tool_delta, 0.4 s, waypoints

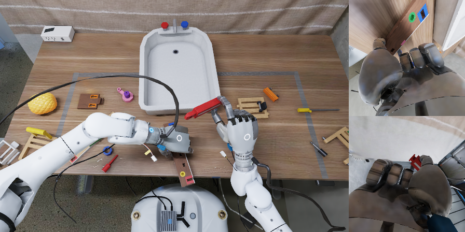R 123 599 352, -38 3 93, -34 93 -17, 26, tips -48 -144 233, -47 -179 233, -20 -142 134, 1 -143 131, 21 -149 123. L 1 815 265, -6 97 24, 96 -1 28, 46, tips -69 139 220, -69 196 221, -32 149 122, -11 151 120, 9 156 112. Camera 845, -1 89 46, 100 1 0

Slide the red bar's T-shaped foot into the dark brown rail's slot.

R500500500500500500474t500500500i500501500 L500503498491500535454i500501500
